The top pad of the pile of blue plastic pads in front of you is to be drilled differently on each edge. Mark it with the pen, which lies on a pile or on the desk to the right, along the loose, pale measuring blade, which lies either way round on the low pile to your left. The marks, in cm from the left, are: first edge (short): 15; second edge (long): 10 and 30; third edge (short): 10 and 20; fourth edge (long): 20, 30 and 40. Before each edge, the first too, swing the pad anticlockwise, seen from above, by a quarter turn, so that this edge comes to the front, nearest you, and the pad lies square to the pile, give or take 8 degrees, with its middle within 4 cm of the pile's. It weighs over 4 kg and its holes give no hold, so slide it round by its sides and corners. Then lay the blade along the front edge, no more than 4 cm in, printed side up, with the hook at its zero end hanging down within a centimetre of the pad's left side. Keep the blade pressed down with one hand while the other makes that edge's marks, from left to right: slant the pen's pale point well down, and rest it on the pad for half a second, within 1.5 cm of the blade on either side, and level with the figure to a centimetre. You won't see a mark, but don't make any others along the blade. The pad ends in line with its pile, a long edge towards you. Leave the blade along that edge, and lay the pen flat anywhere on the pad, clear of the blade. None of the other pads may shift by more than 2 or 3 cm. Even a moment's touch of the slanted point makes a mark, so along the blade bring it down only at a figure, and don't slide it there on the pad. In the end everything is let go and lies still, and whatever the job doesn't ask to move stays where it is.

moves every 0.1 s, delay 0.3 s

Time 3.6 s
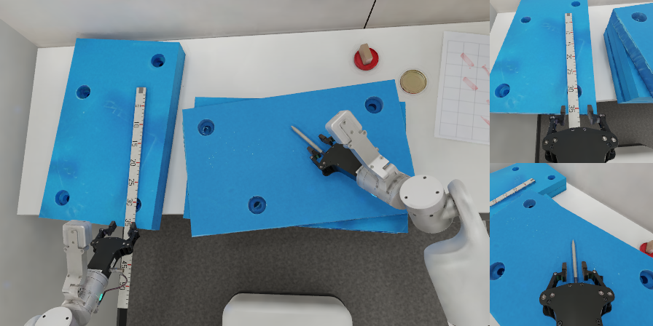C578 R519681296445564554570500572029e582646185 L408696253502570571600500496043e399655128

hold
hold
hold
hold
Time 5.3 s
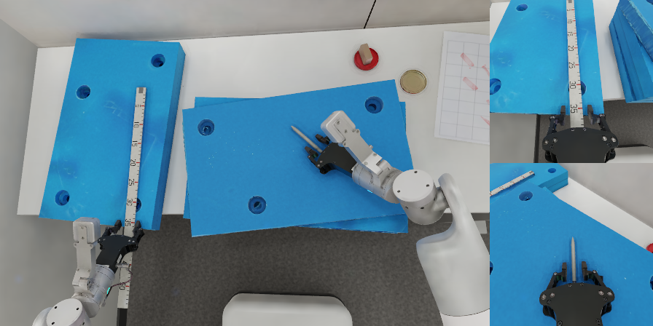C578 R518688298444565552568499574029e580646187 L407705254502571570600500497043e400656129

R500502499499500500493 L500500500500500500477
R500502499499500500493 L500500500500500500477
R500502499500500500493 L500500500500500500477
R500502499
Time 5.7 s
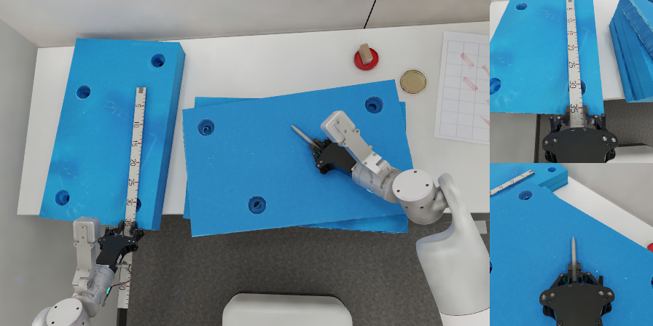C578 R518689297444565551568500574008e579646187 L407705254502572570600500497024e400656130

R500502499
R501502498
R501502498
R501496499 L500494500
R501489500 L500488500
R501476500 L500477500
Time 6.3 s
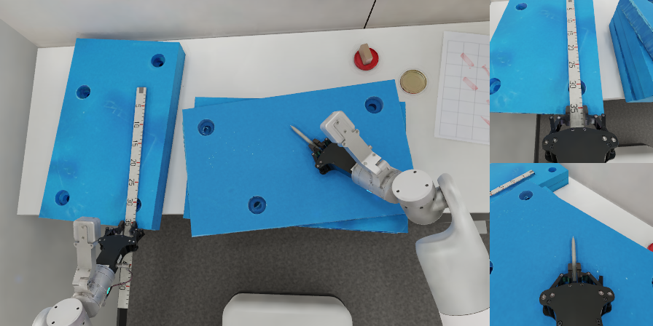C578 R518689297444565551568500574008e580646187 L407705254502572570600500497024e400656130

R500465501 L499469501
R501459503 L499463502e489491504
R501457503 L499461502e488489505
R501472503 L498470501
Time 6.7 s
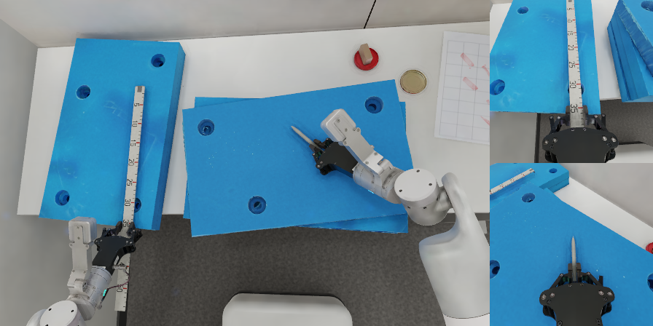C578 R518684296445566551568501574008e581645187 L408700254502572569600500497024e399655130

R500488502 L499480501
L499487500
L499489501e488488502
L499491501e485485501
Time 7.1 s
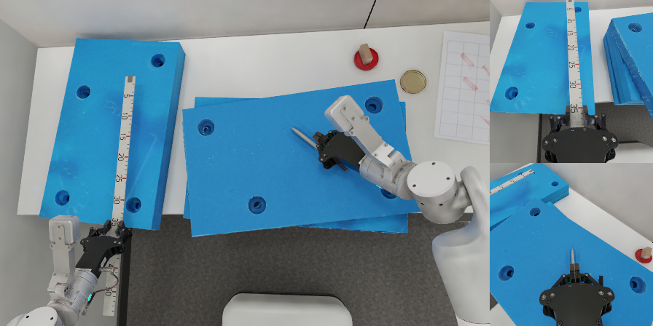C578 R518672297444566551568500574000e582641189 L408686254502572569600500497024e395652132

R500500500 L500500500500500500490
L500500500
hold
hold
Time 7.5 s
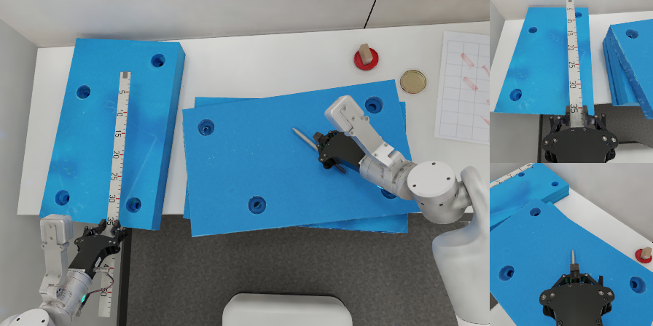C578 R518672297444565551568500574000e582641189 L407683255502571570600500497024e393649132

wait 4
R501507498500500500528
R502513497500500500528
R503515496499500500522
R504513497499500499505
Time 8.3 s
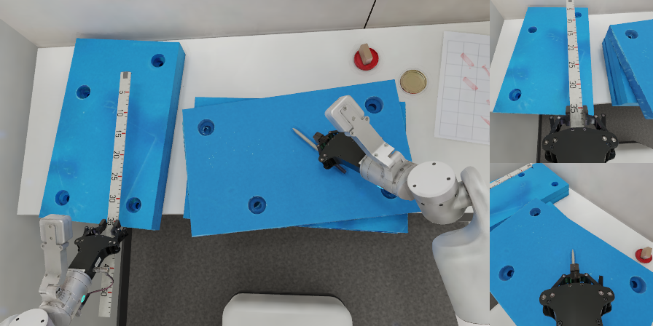C578 R518672297444565551568500574003e582642189 L407683254502572570600499497024e393649132

R503511498
R503510499
R502510498
R502509498
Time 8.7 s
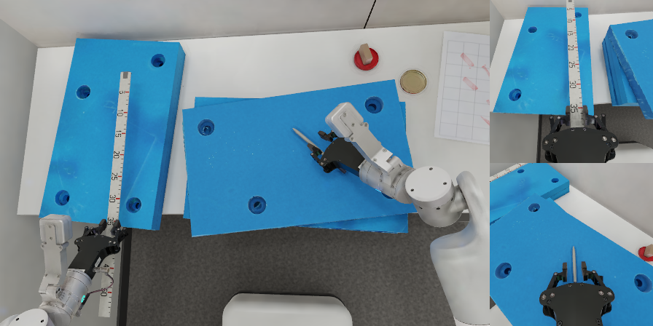C578 R519676296444565551568500574028e583643187 L407683254502572570600499497024e393649132

R502509498
R502507499
R502505499
R502503500
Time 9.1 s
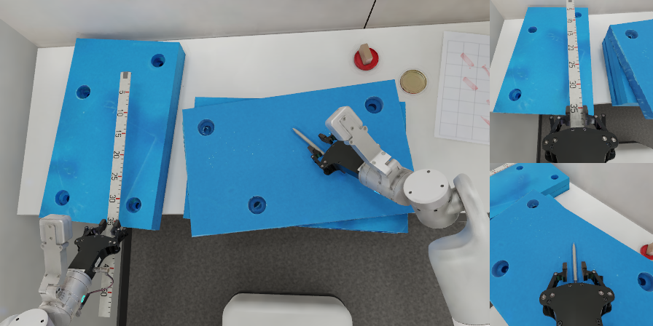C578 R519679295444565551568500574028e583644186 L407683254502572570600499497024e393649132

R502502500
R501502500
hold
hold
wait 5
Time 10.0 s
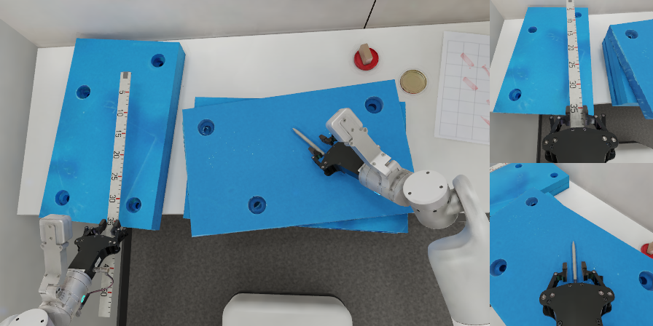C578 R520681295444566551568500574028e583645186 L407683254502572570600499497024e393649132

hold
R500507500
R500512501500501500500
R500514500
R499512499
R499510499
R499507499500501500500
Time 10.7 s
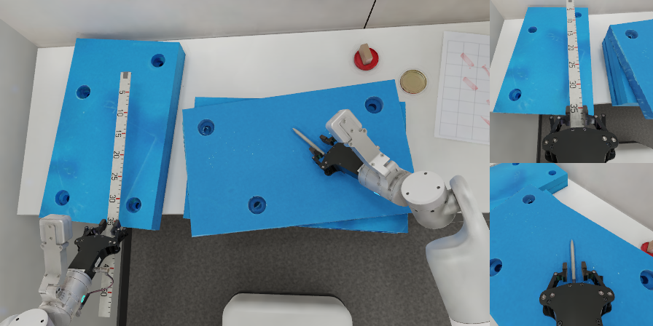C578 R520684296445566552568500573028e582645186 L407683254502572570600499497024e393649132

R499506500
R498506499
R499506500
R500506500
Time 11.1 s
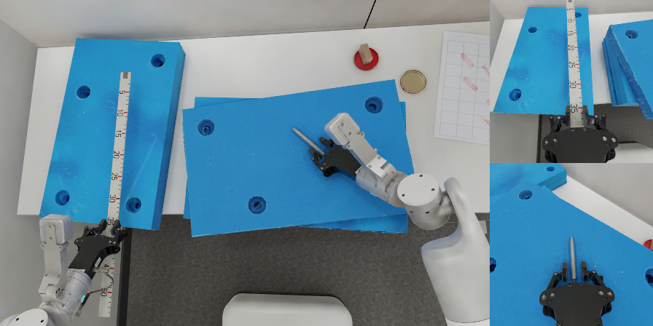C578 R520688296446566552569500572028e581647185 L407683254502572570600499497024e393649132

R500504499
R500504499
R500504499499500500472
R500503498499500500472
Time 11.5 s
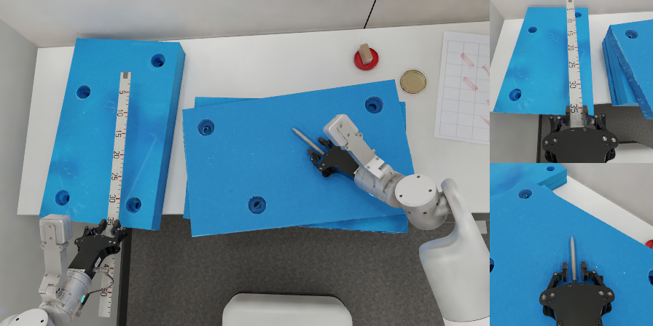C578 R520688296445565552569499573028e581647185 L407683254502572570600499497024e393649132

R500503498499500500484
R500502499500500500493
R500502499500500500493
R500502498500500500493
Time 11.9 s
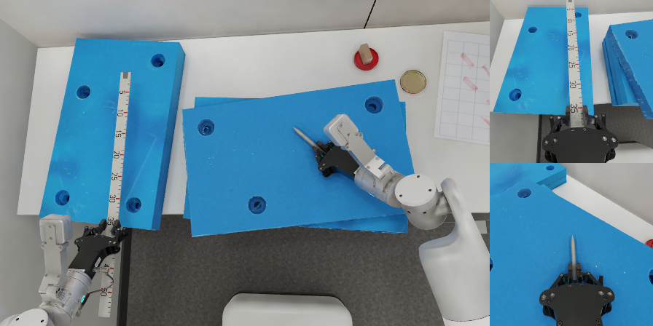C578 R520689296446566552569500572008e581647185 L407683254502572570600499497024e393649132

R500502498
R500502499
hold
hold
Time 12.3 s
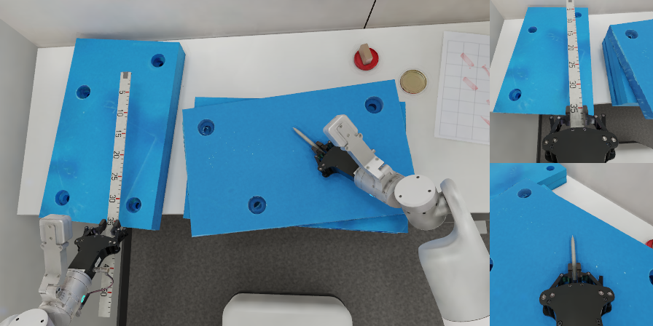C578 R520689296445565553569499573008e581647185 L407683254502572570600499497024e392648132

R500502499
R501502499
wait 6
Le490489500
Le481477500
L498502499e478471501
L499502499e480470502
L499502498e482469503
L499502498e483468505
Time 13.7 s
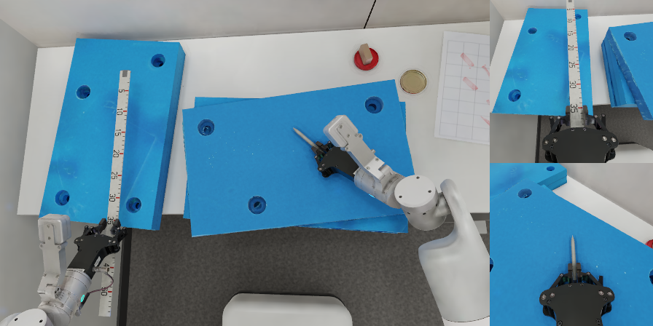C578 R520689296445565553569499573008e581647185 L408682255503571570600498497024e387641132

L499502499e485468506
L499502499e487468508
Le489467509
Le490467511
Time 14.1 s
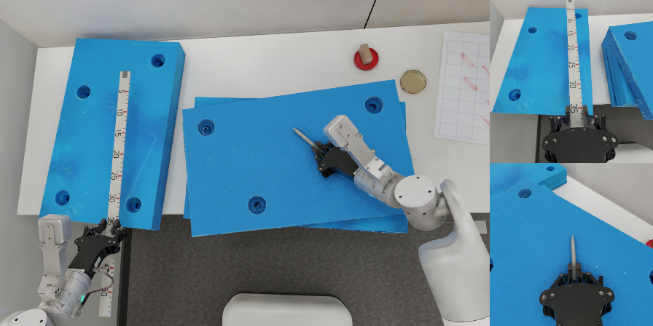C578 R520689296445565553569499572008e581647185 L408683254503572570600498498024e380630134

Le494476509
L498499501
hold
hold
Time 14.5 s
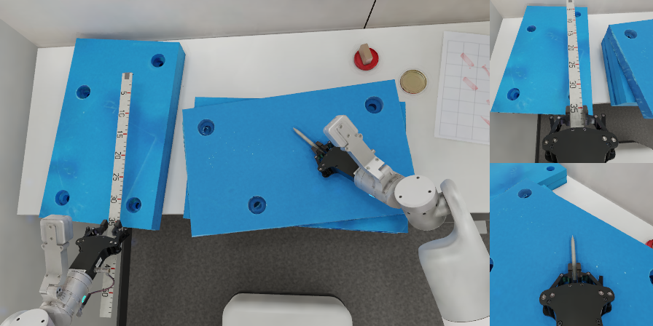C578 R520689296445565553569499573008e581647185 L408683254503572570600498497024e376618137

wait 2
R500495499 L515500503500499501490
R500490499 L529500506
R499486501 L540499507501500499490
R502476502501502501493 L538498508501499499490
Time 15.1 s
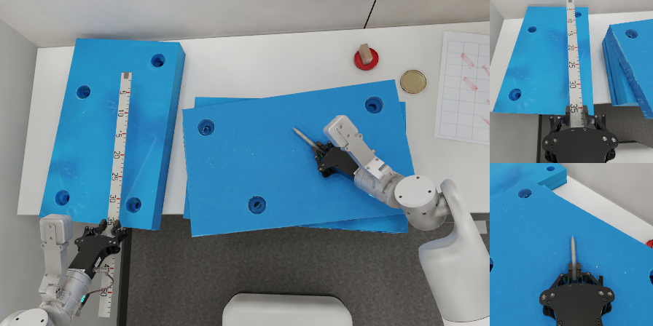C578 R520689296445565552569499572008e581647185 L407683255501572569600500498024e376617138

R506466503501504501493 L540499508500499499490
R507463504502505501493 L539499508
R518474502503505501493 L539499508501499499490
R529485500502505501493 L537499508
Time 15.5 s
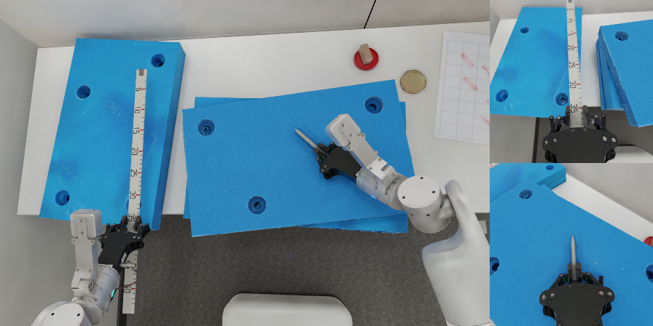C578 R522684294448567552571501570008e583647184 L422684257498572569600501501024e382633144

R538495497501506500493 L539499507500499499490
R522494500502503500493 L523498505
R521495499501503500493 L524499505
R528493498501504501493 L528500506500499500490
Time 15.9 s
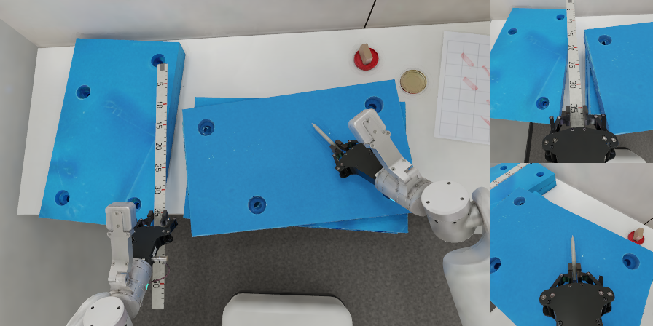C578 R530678294451566556576501565008e587647181 L435684260497572569600501503024e390643151

R536494498501506501493 L537500506
R523495500502504500493 L524499504501500500490
R522495499502503500493 L523500505501499500490
R528493498502504501493 L529500506
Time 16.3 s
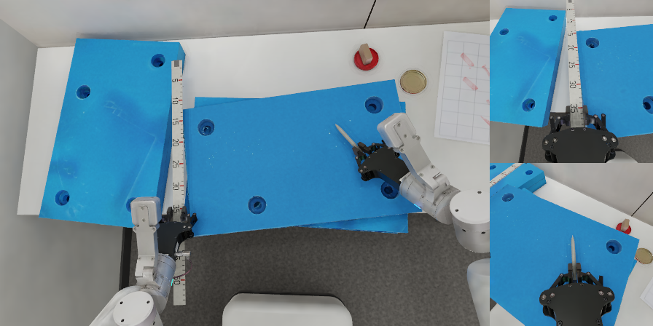C578 R544678292455567560580501559008e592648176 L448684262496572569600500505024e399650158

R537493498501506500493 L537500507500499499490
R522494500501503500493 L523499505
R522494500502503500493 L523499505
R529493499502504501493 L528500506500498500490
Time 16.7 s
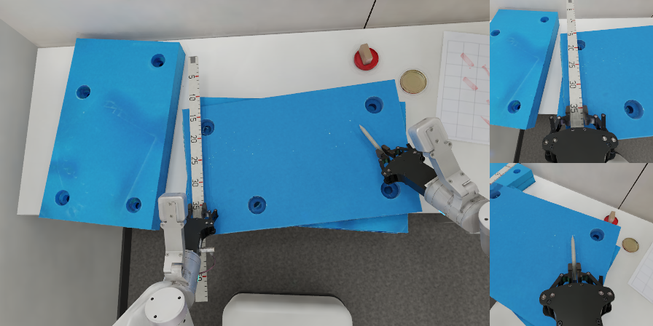C578 R553679290459566562583500555008e596648172 L457684264495572569600501507024e406654163

R536494498501506500493 L536500506
R522494499501503500493 L524499504
R521494499502503500493e512493493 L522500505500499500490
R529493499502505501493 L527501506e547518498
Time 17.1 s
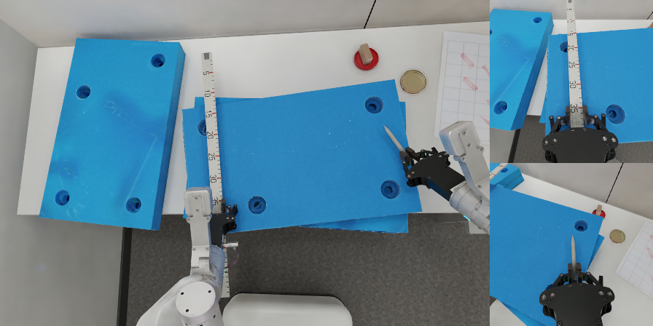C578 R567679289463567565587500549008e601647168 L469684266493572569600501509024e418658169

R538495498501506499493 L536501506500499500490e561523492
R523495500501503500493 L524506500498498498490
R523495499501503500493 L510508499
R529494498502504501493 L501511500
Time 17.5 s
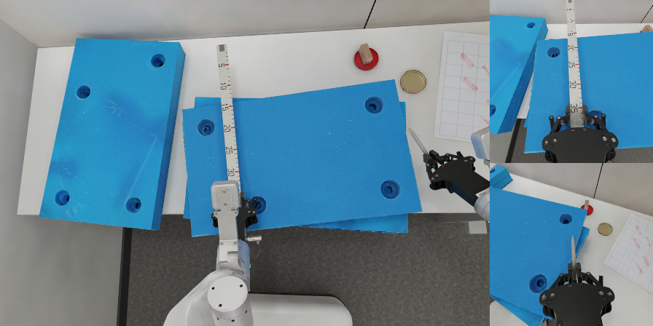C578 R578678287467567567590500543008e605646164 L480684269491571570599502511024e430662170

R537494498502506500493 L502513499
R523495499501504500493 L501509499
R522496500501504500493 L499506499e506505492
R529498499501505501493 L499505499e508506491
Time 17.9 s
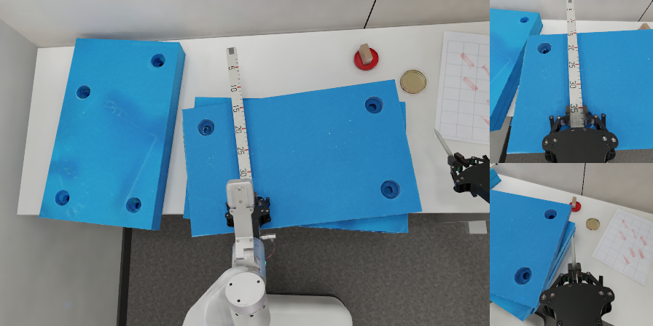C578 R589678285472566569592500538008e608644161 L483687269491572569599501511024e437665169

R533499499502505500493 L501507498
R527509499502505500493 L500504499
R523518499501506501493 L500502499
R513514500500504501493 L500502499
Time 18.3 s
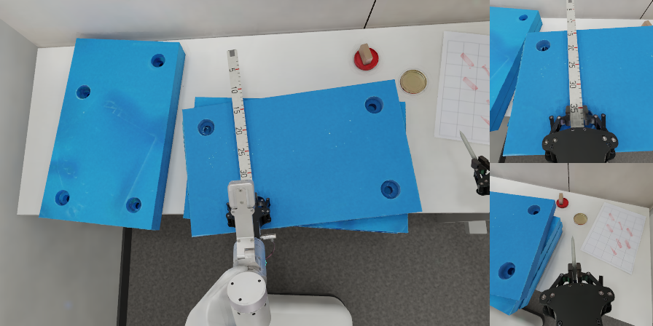C578 R600679284476566571595500532008e610644158 L482689269491572569599501511024e439666167

R504517502501502501493 L500502499500500500519e507504494
R501524503502503500493 L500502499500500500519e508504493
R500528501501503500493 L501503498499500499516
R497528502501502501493 L500493499500500499505
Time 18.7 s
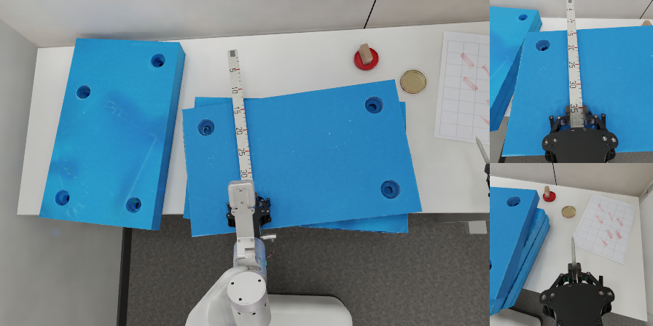C578 R607687283480566573596500526008e610646156 L482689269491571570599502511026e439666166

R498530503501503501493 L501484499
R497530503501503501493 L501481499
R497530503501503501493 L498488499499505501520
R497531503501503500493 L494496497498509502520
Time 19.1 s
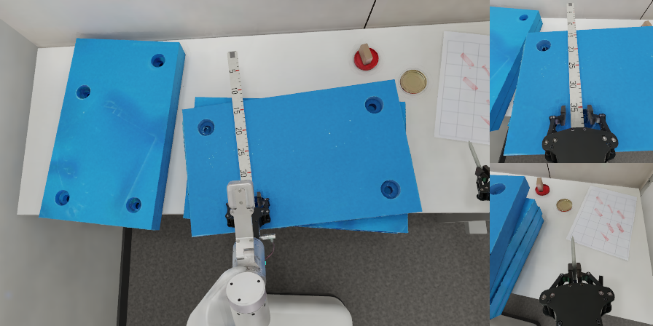C578 R608699283484566573597500522008e607649155 L482688269491572569599501511042e441667165

R497530503501503500493 L490499497498508502513
R496523503 L489499496497510502500
R497518504 L489500494497513503500
R498508506 L486498495497513504500e459487506
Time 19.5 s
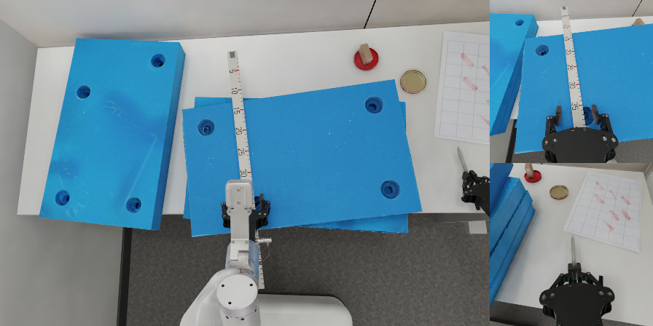C578 R608713283487566574598499518008e602653156 L481684268496573568600503503060e438666166

R497501506 L486499495497514503500e454481509
R497497506 L484497496498514504500
R497497505 L485499494497514504500
R497497504501500501522 L487499494497514504500e458471508
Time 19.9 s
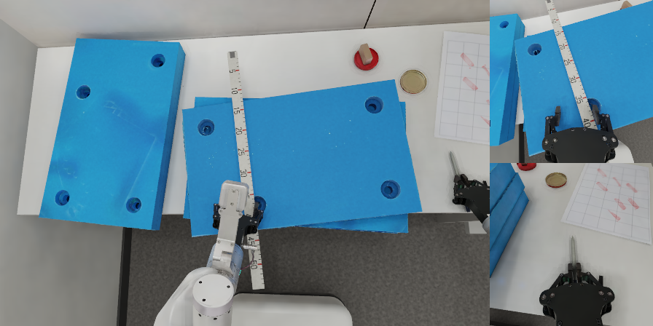C578 R608721283488566574599499516008e599654158 L477684265508577563598506481062e425662168

R497497503500500501522 L485499495497513505500e456465510
R498485503500500501517 L484498496498513505500
R499475502 L486499495497514504500
R500464504504495495540 L486500494497514504500e468460506
